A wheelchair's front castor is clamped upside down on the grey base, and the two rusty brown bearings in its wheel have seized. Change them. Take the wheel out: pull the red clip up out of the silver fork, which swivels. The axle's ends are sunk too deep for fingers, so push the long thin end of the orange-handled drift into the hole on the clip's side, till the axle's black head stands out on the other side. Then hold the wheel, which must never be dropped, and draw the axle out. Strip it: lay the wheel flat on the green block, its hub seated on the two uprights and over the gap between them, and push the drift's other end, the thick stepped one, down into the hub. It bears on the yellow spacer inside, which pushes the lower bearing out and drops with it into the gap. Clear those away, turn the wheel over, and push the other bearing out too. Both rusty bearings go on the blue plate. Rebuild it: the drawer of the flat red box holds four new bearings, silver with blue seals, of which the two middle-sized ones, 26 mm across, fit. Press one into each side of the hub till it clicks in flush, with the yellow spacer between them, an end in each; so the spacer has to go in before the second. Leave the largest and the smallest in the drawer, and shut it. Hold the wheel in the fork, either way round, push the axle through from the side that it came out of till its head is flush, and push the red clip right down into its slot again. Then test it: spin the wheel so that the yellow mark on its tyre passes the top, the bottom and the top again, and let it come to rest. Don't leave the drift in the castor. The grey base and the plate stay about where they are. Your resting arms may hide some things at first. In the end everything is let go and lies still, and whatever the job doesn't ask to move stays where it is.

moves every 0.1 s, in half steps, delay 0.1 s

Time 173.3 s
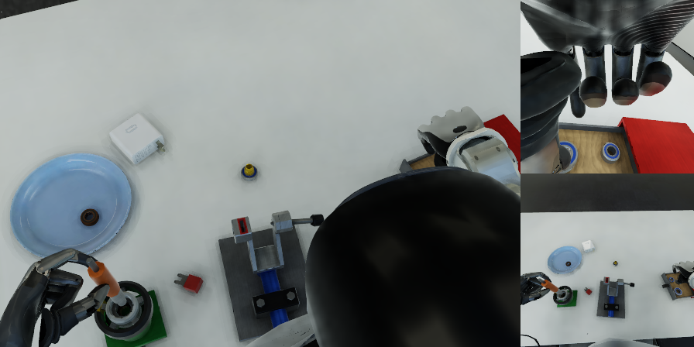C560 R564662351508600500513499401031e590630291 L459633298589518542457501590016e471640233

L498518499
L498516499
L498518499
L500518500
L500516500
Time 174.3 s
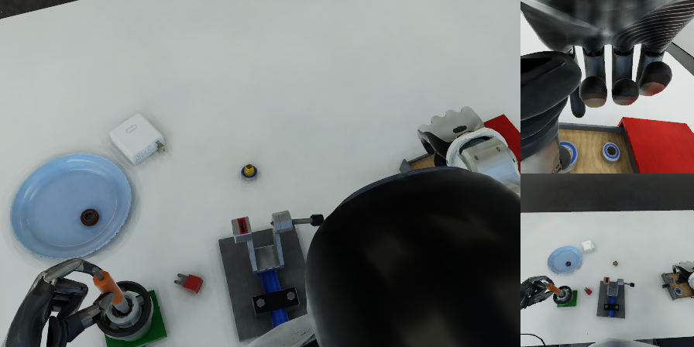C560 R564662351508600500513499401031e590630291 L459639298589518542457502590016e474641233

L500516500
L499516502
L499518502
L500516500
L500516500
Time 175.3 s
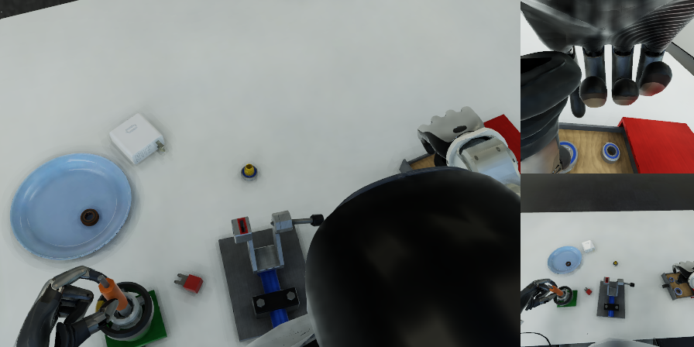C560 R564662351508600500513499401031e590630291 L459645298589518542457501590016e475643234

L502510501
L500508500
L500508500
L500508500
L499508502
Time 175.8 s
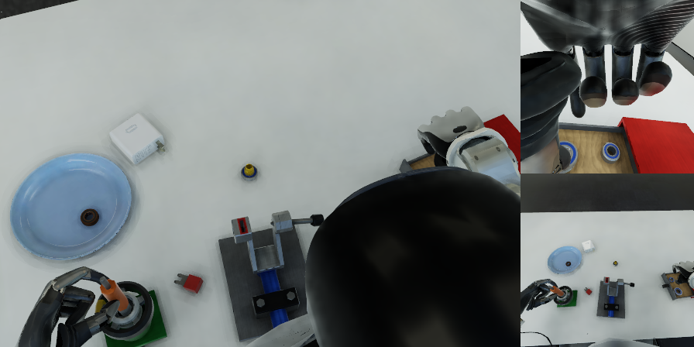C560 R564662351508600500513499401031e590630291 L459645298589519542457500590016e476643235

L499508502
L500508500
L500508500
L500508500
L500510500
L501512498
L501514498
L501516496
L501516498494498498490
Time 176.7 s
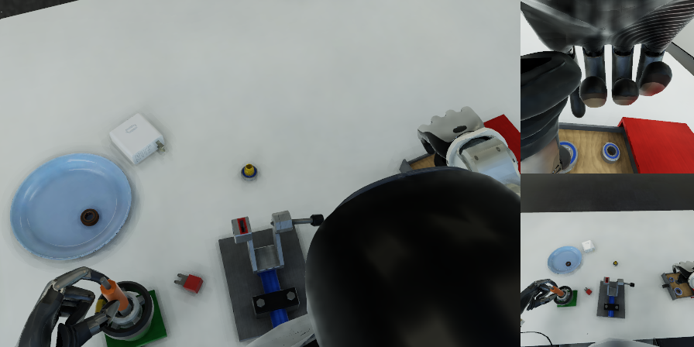C560 R564662351508600500513499401031e590630291 L459645298589519542458498591016e476643235

L501516498494498498490
L501514498492498498490
L501514498492498498490
L501514498492500498490
L501514498494500498490
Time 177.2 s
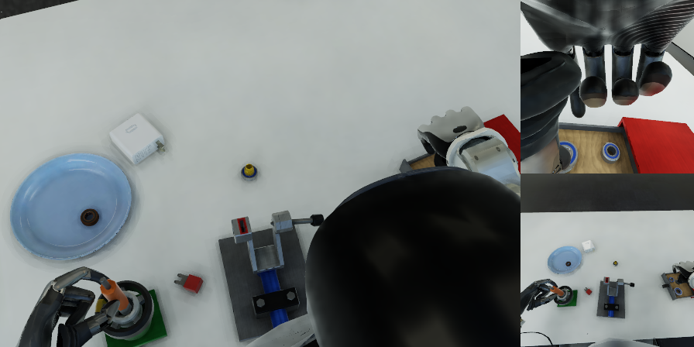C560 R564662351508600500513499401031e590630291 L459645298589518542457498590016e476643235

L501514498494500498490
L501514498492500498490
L501504498492500498490
L500494500492500498490
L502474499494500500490
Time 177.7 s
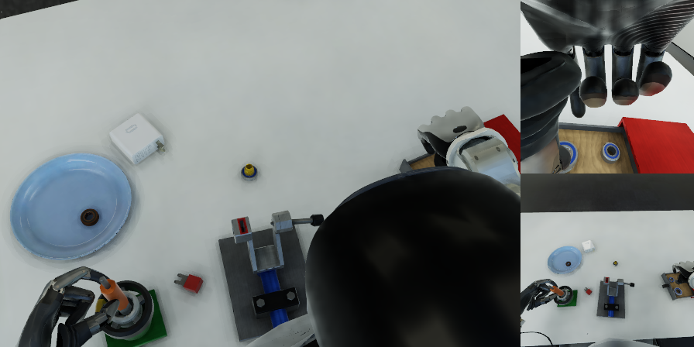C560 R564662351508600500513499401031e590630291 L459645298589518542457499590016e476643235

L501458498
L500446500
L499444502
L500444500
L500446500
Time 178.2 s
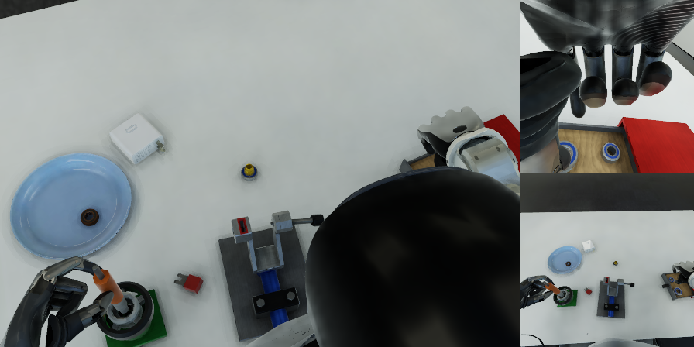C560 R564662351508600500513499401031e590630291 L459636298589520542457501590016e473641233

L498464499
L498484499
L496496499
hold
hold
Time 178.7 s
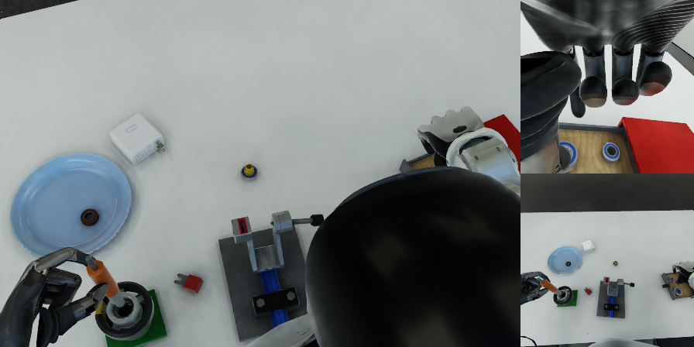C560 R564662351508600500513499401031e590630291 L459631298589519542457502590016e469639232

L465498507494504523490
L432498514487508546490
L414502517485508562490
L415508516482508564490
L421526513482508565490
L428542513482510565490
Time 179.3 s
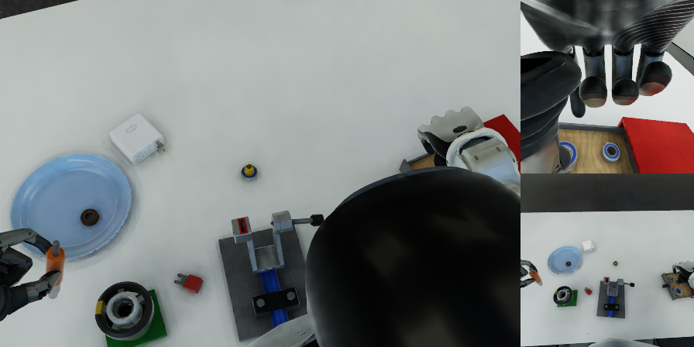C560 R564662351508600500513499401031e590630291 L446630302578554532465495593016e457633237

L446558508482510565490
L461560506481510567490
L472568505481510567490
L474574503481512569490
L476582504481512569490
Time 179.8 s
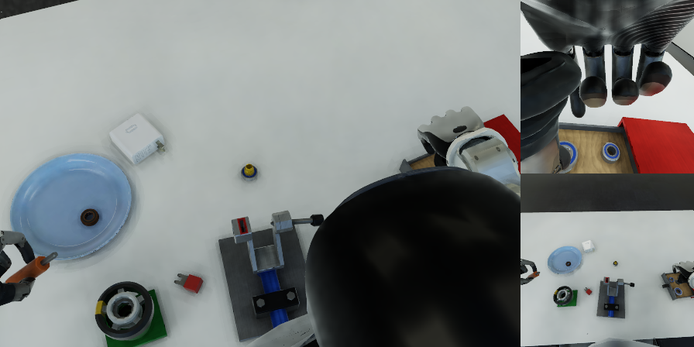C560 R564662351508600500513499401031e590630291 L436643303543588517476493597016e453630241

L479586502481512567490
L478586504481512567490
L478584504482512570490
L481574503485510560490
L485564502486510548490
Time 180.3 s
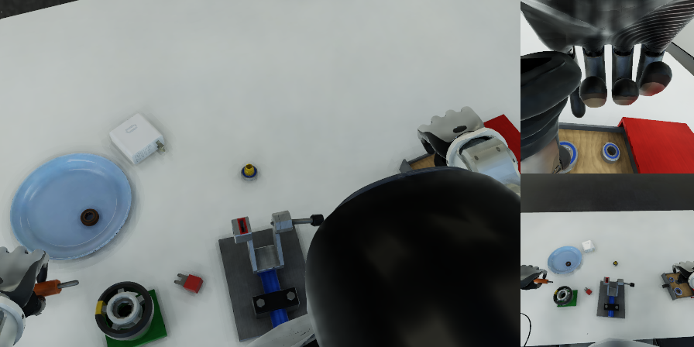C560 R564662351508600500513499401031e590630291 L433662304497600503487497599016e456633240

L487548503492504529490
L489538501496502515490
L492530500498500506490
L493524502
L495520503
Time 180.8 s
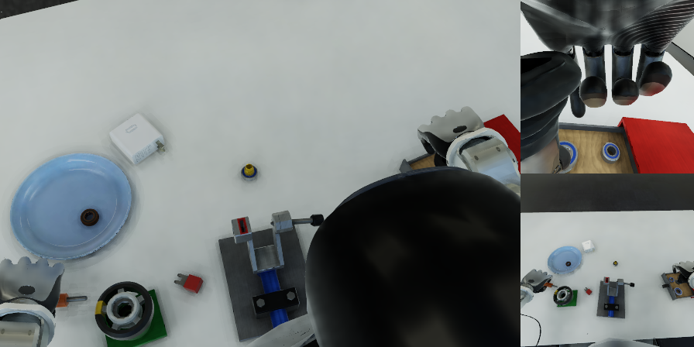C560 R564662351508600500513499401031e590630291 L432672304482598498492500600016e459636241

L495516503
L493508502
L493502502
L495498503
L495496503
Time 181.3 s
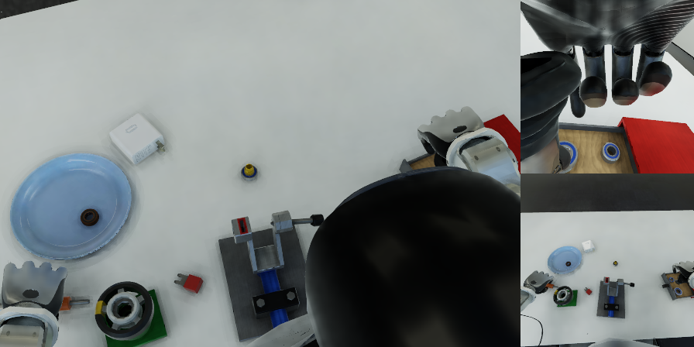C560 R564662351508600500513499401031e590630291 L432675304482598498492500600016e459637241

L495498503
L495498503
L495498503
hold
L498498501502498501514
L500496500
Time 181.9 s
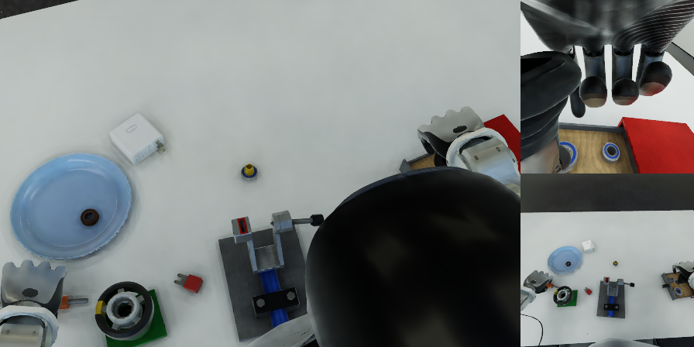C560 R564662351508600500513499401031e590630291 L431675304481598498491500600016e459637241

L500494500500500500510
L500494500
hold
hold
hold
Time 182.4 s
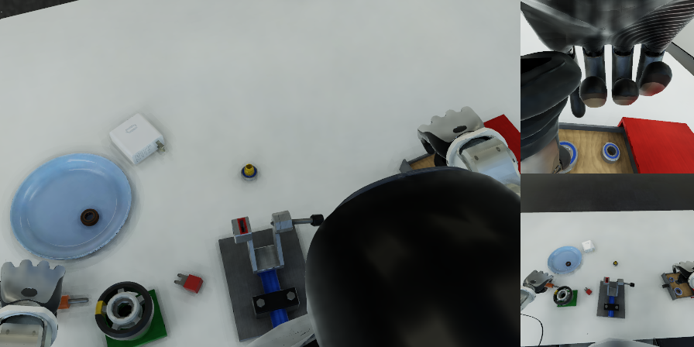C560 R564662351508600500513499401031e590630291 L431674304480598498491500600024e459637241

hold
hold
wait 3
L500476500
L500452500
L513428497502514501500
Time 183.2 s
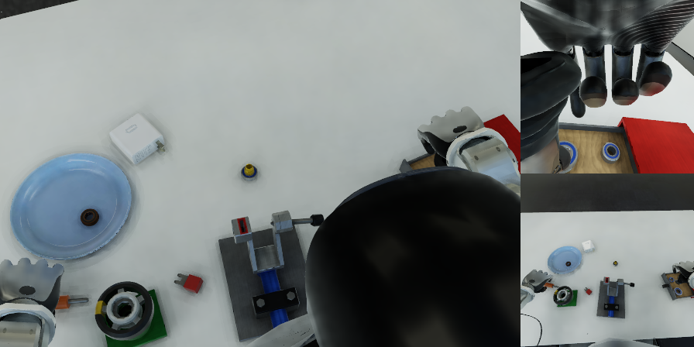C560 R564662351508600500513499401031e590630291 L431672304480598498491500600024e458636241

L524420494500526500500
L544424492500542500509
L559434490502552499509
L562458486501550496526
L559476490503542497523
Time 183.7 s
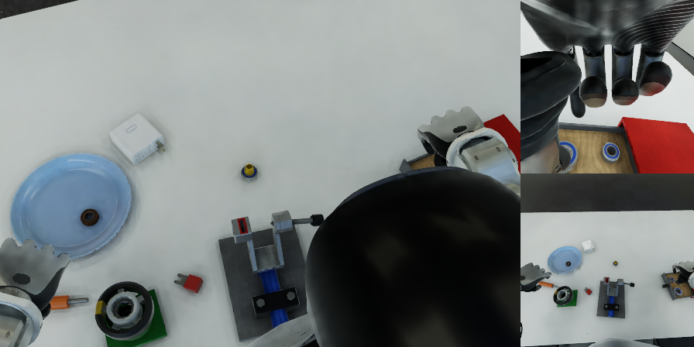C560 R564662351508600500513499401031e590630291 L438656303479598503518501598036e453628237

L553490490503534497532
L551496489501532498524
L566500485500542500519
L586502481500550500511
L564504485498536499506
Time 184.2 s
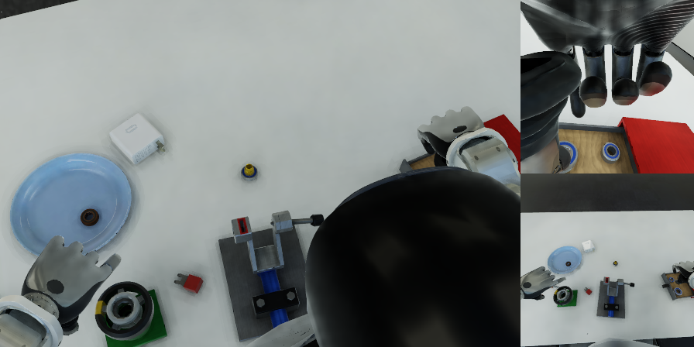C560 R564662351508600500513499401031e590630291 L451653300481598511547499588078e453626235

L529504492498516499500
L505506495
L501504496
L501504498
L501504498
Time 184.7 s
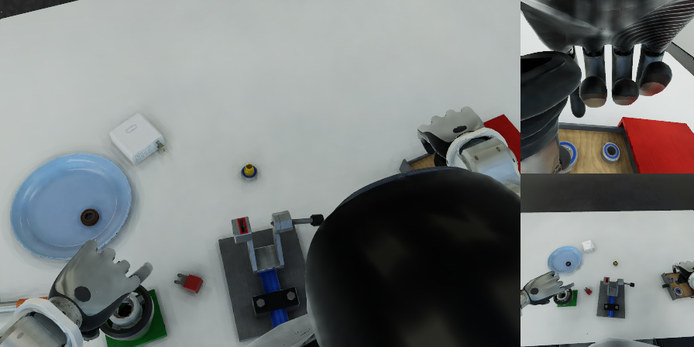C560 R564662351508600500513499401031e590630291 L457653299482598512557500582081e453626234

L501504498
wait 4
L499514498
L499524498
L499526496
L499524498
L501520498
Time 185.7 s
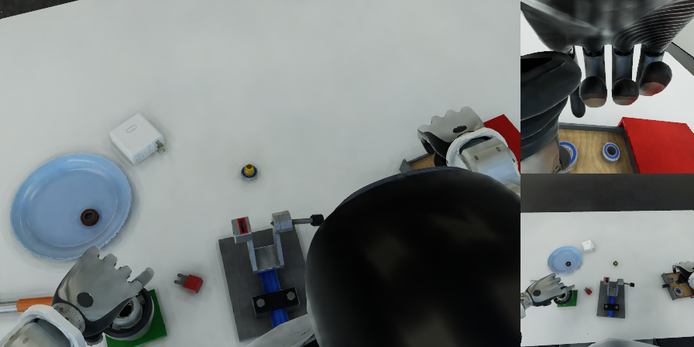C560 R564662351508600500513499401031e590630291 L457657299483598512556499583081e455627234

L501518498
L500514500
L500516500
L500516500
L502510501
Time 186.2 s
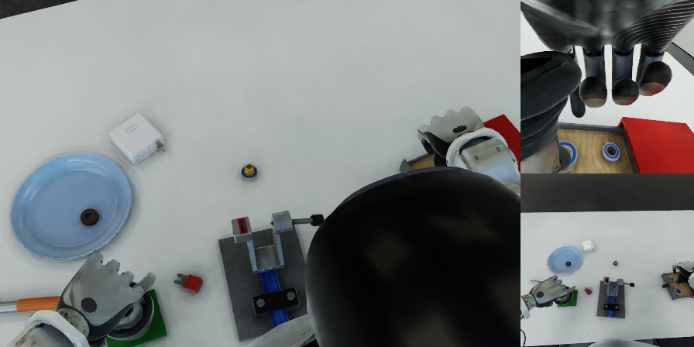C560 R564662351508600500513499401031e590630291 L457661298483598512556499583081e456629234

L500504500
L502500501500502500469
L502498501500500500469
L502498501500500500484
L501498502502500501484
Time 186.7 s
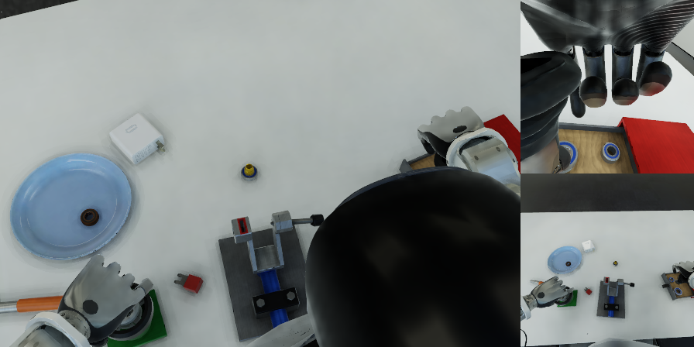C560 R564662351508600500513499401031e590630291 L457662298483598512556500583069e456630234

L501498502502502501484
hold
hold
hold
hold
hold
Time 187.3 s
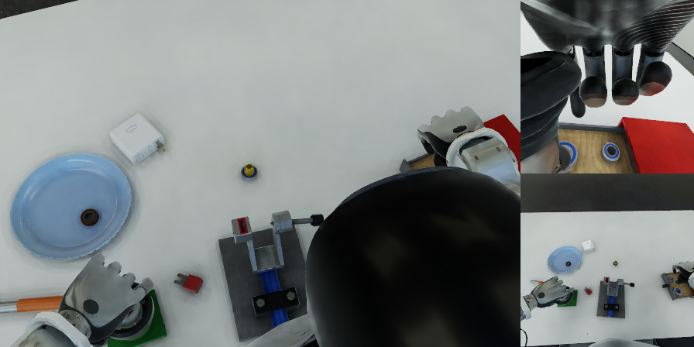C560 R564662351508600500513499401031e590630291 L457662298483598512556499583069e456630234

hold
L500476500
L500454500
L520456526
L535474551
L535492545
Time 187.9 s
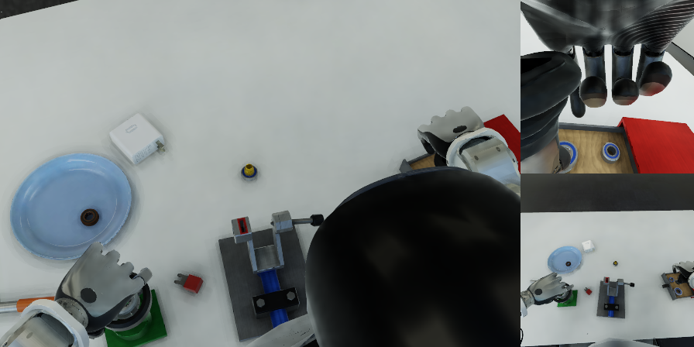C560 R564662351508600500513499401031e590630291 L459655301481597514557500582069e454628236

L536506541495500495490
L540514551495502495490
L547514563
L528518539494500498490
L528520539494500500490
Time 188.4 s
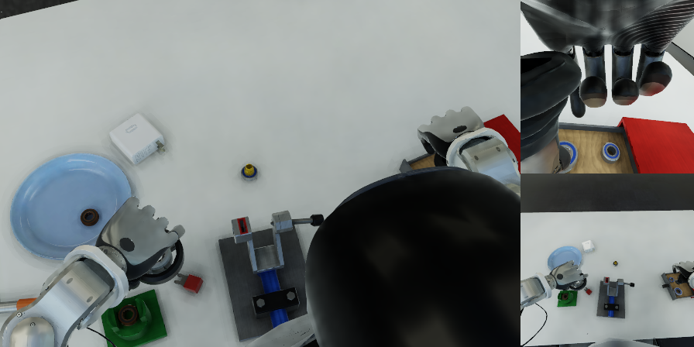C560 R564662351508600500513499401031e590630291 L467655314484598515559497581069e452632249

L533518551
L544516566
L528516541
L528518541496500501490
L533516553
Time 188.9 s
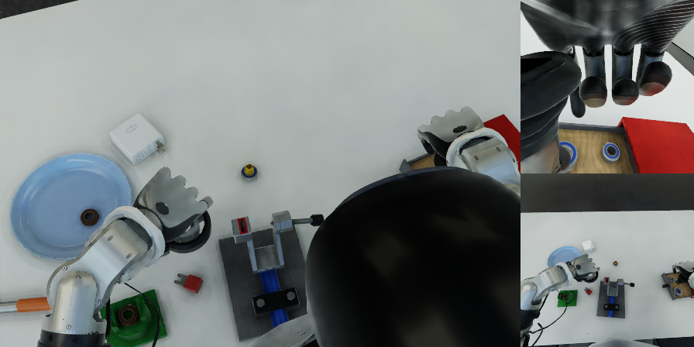C560 R564662351508600500513499401031e590630291 L475657325484598514560499580069e455636261

L543514568498502499490
L529514545
L529514544497502503490
L537512554
L545510569500504500490
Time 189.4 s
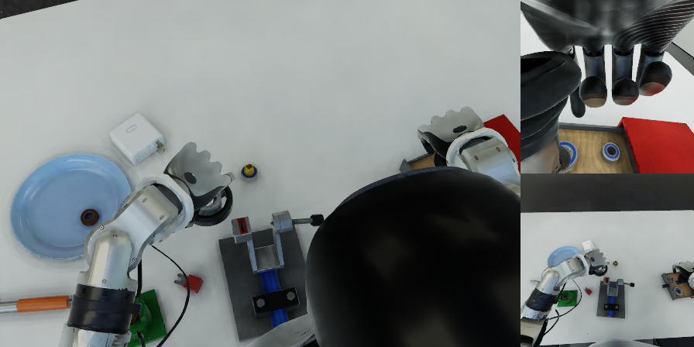C560 R564662351508600500513499401031e590630291 L482659337484598513561499579069e460637272

L528510547
L525512542
L529508545
L534504549
L526504541499502502490
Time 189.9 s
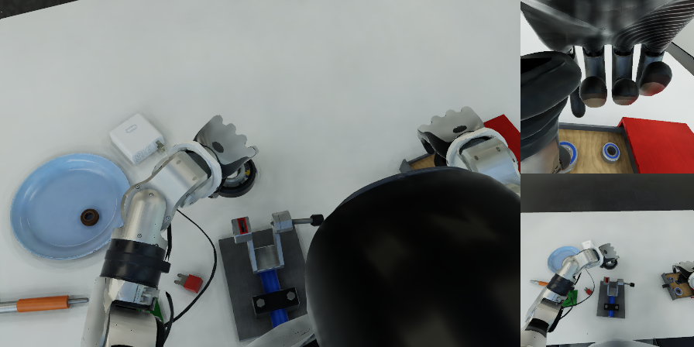C560 R564662351508600500513499401031e590630291 L490661348485598513562499578069e466635283

L522504533
L520502526
L517504521
L514504518
L512506516
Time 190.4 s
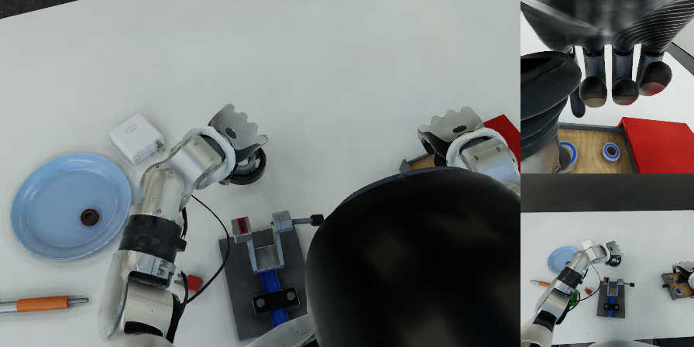C560 R564662351508600500513499401031e590630291 L493663353485598512562500578069e469632289

L512506516
L512504516
L513502514
L511496511
L510492509503504503490
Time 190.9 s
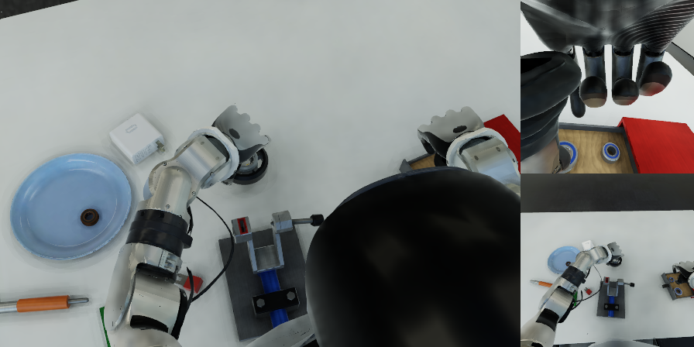C560 R564662351508600500513499401031e590630291 L494666355485598511562501578069e471632290

L508490508503504503490
L509490507503504503490
L509490507
L509490507
L507492506
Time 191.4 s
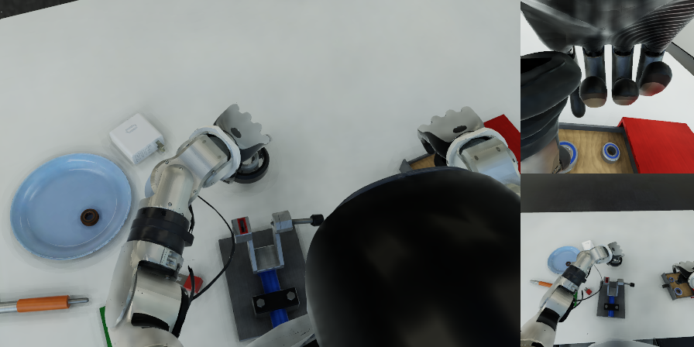C560 R564662351508600500513499401031e590630291 L494666355484598512563501578069e471631291

L505496504
L504498501
hold
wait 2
L500508500
L502518501
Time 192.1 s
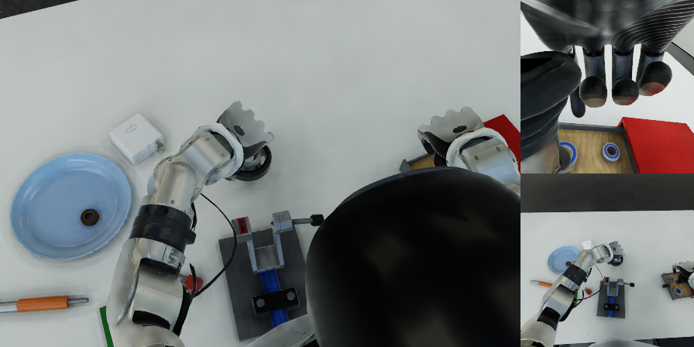C560 R564662351508600500513499401031e590630291 L495665356484598513563501577069e471631291

L500516500
L499518498
L499518498
L499522498
L499520498
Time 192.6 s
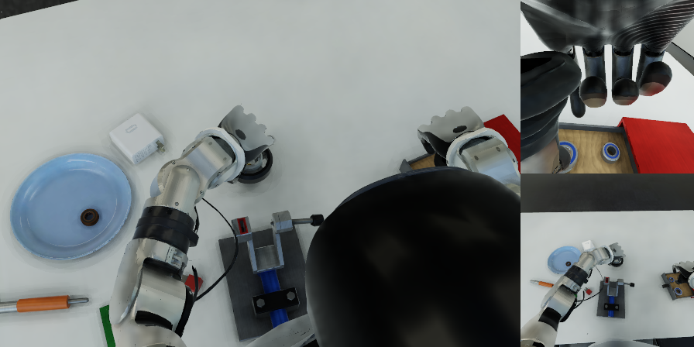C560 R564662351508600500513499401031e590630291 L495668356484598513564500577069e472631291

L499518498
L499518498
L499518498
L499512498
L499508498
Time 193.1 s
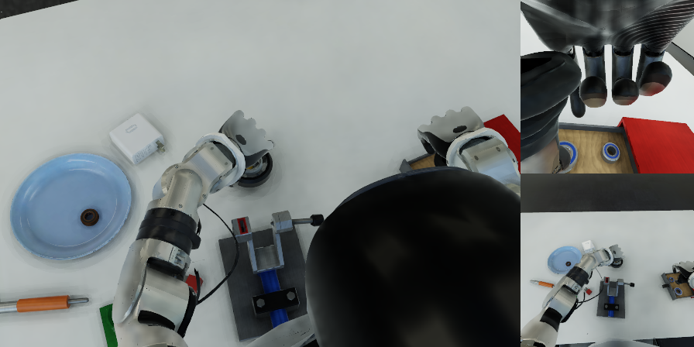C560 R564662351508600500513499401031e590630291 L495671356484598513564500577069e473631291

L499506498
L499506498
L499504498
hold
hold
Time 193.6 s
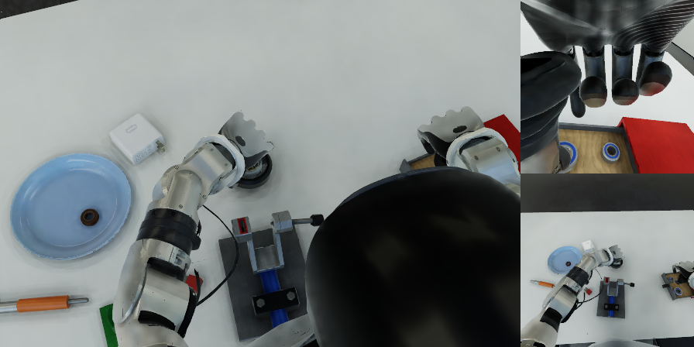C560 R564662351508600500513499401031e590630291 L495672356484598513564500577069e473632291

hold
L500506500
L500508500
L500510500
L500510500
L501508498
hold
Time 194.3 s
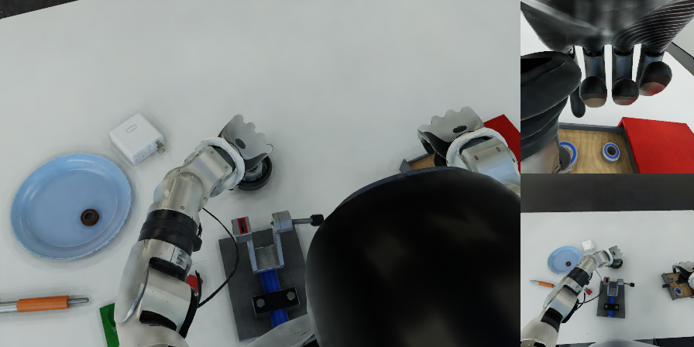C560 R564662351508600500513499401031e590630291 L495673356484598513563500577069e473632291

hold
hold
L500502500500500500514
L500500500
L501500498500500500512
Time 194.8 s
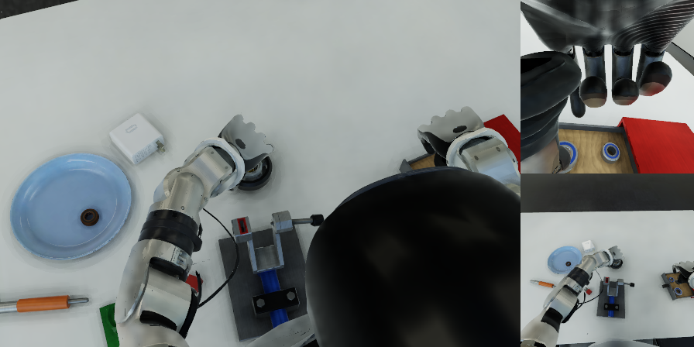C560 R564662351508600500513499401031e590630291 L495673356484598513563500577073e473632291

L500498500500500500507
hold
hold
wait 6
R498516501 L500478500
R498534501 L500456500
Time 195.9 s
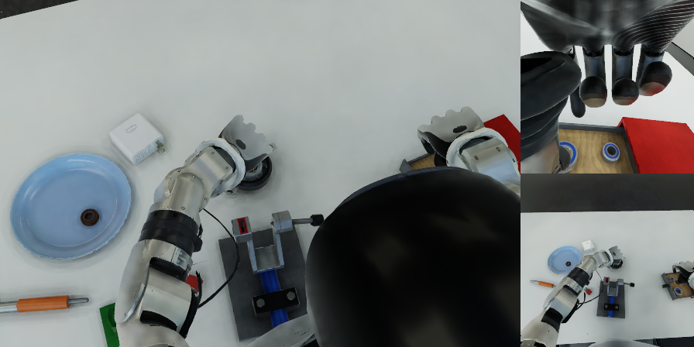C560 R564662351508600500513499401032e589630291 L495673356483598513563501577080e473632291

R499538502 L496446486501494496500
R502534501 L489450472500488494500
R501530498 L471462442501470490492
R501530498 L456470419501456488492
R499520498 L447472408504450487489
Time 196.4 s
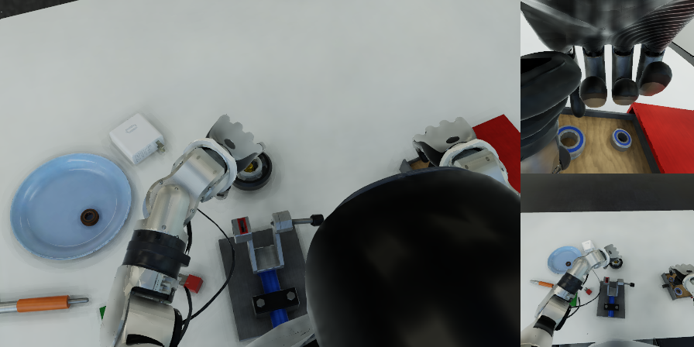C560 R564669352508600500512499401032e588632290 L490666348483598508553502585078e469636283

R501512498 L444466410506448487492
R501506498500498500467 L443470407506448487489
R499504498500500500467 L441472407505446489492
R499502498498500499480 L437476406503446490490
R499502498498500499480 L435476405503446490493
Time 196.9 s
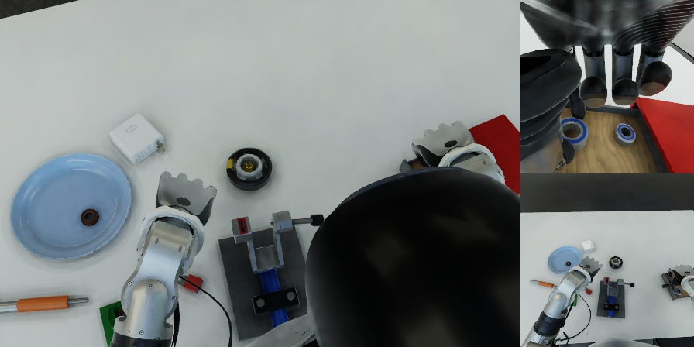C560 R564671352508600501513500401023e587633290 L478662326491600503516499599059e468645260

R499504498498500499480 L436480403500446492490
L436480401500446492492
L437482399500446492489
L435484399500446492492
L460488437502466494500
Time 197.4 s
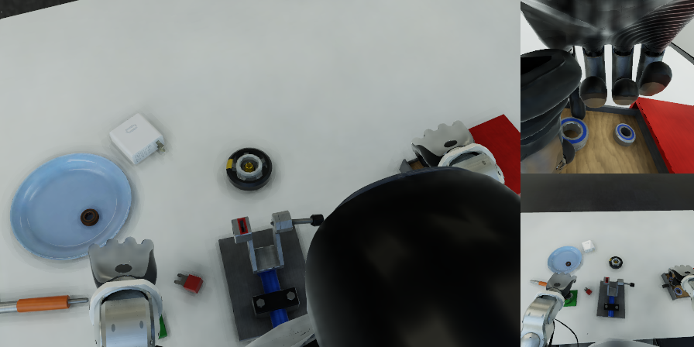C560 R564671352508600501512500401023e587633290 L463659304497600499474500597040e472644240

L483492472503486497500
L498498491
L503504490
L503506490
L503506490
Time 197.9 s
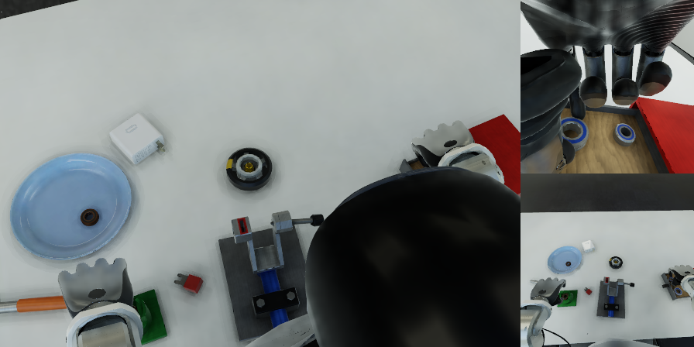C560 R564671352508600501512499401023e587633290 L459657299499600501464499593038e474642235

L502504494
L503502497
hold
hold
hold
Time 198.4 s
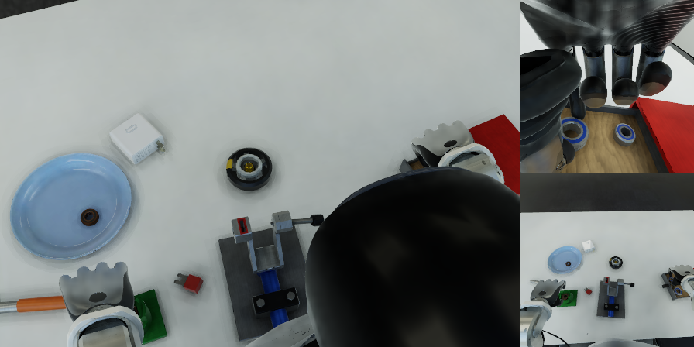C560 R564671352508600501512499401023e587633290 L459658298500600500464500593038e474642234

hold
R499502498500498500514
R499502498500498500511
R499504498500500500508
R502502501
hold
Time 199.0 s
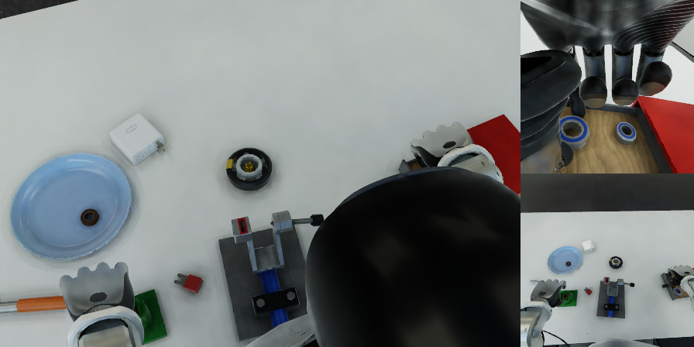C560 R564671351508600500513499401027e587633290 L459658298500600500464500593038e474642234

hold
R502500501500500500471
R502500501500500500471
R502500501500500500478
R502500501500500500478
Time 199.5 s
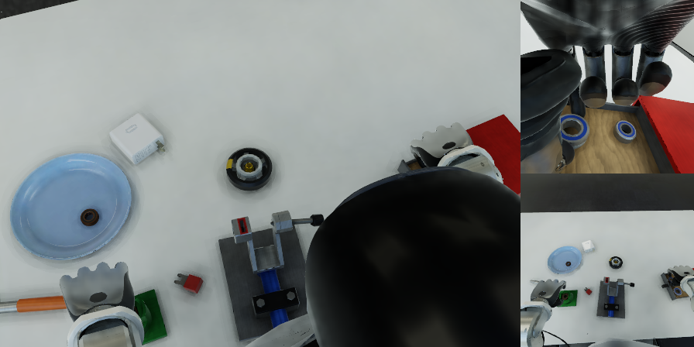C560 R564671351508600500513499401025e587633290 L459658298500600500464500593038e474642234

R502500501500500500478
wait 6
R500478500 L498520499
R500456500 L498538499
R479448502502492501490 L496542499
R461450506503486503490 L496534501
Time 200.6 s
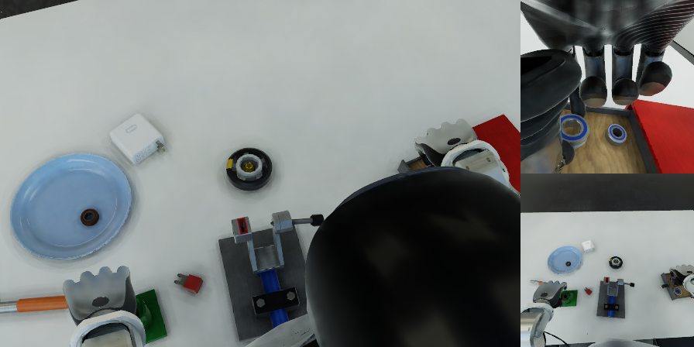C560 R564668351509600499513498401025e588632291 L460661298501600500464500593038e476642232

R423468508503470503490 L498530501
R395484506501456502490 L498530499
R378496505502446501490 L498520499
R381500504502446499490 L498510499
R381502504502446499490 L500504500499500502464
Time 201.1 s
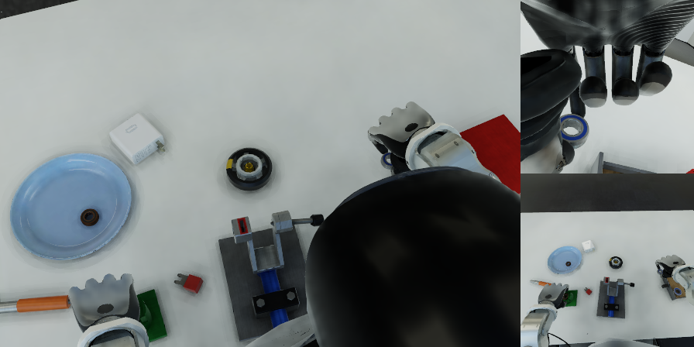C560 R545663353506600502539499408025e583632298 L459667298501600500464500593038e477642231

R381502504502446499490 L500502500499500502464
R381502504502446499490 L498502499498500501481
R381502504502446501490 L498502499498500501481
R379504501500446500490 L498502499499500502481
R379504501500446500490
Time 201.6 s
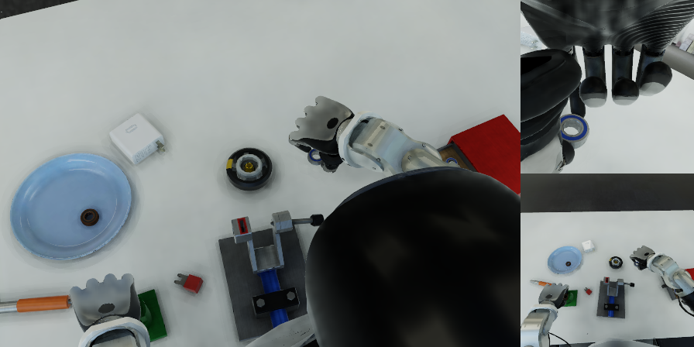C560 R519663354505600507572501431025e570632309 L459667298500600500464500593023e478642231

R385506501500450500490
R396508502500452500490
R435516501500470500490
R471522500501486498490
R489512501
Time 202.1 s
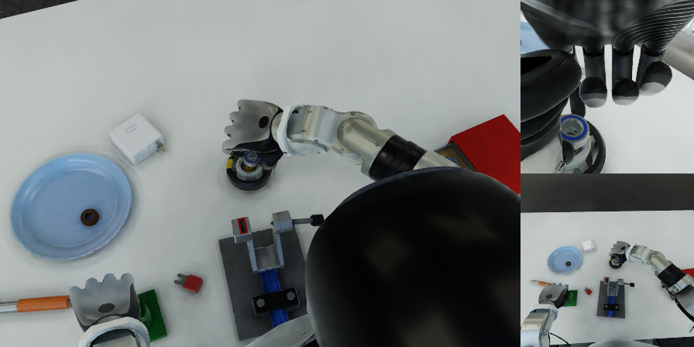C560 R498665355502600506590501456025e554627317 L459667298499600501464499593023e478642232

R487498501
R487490501
R487488501503496503490
R487488501503496503490
R487488501503496503490
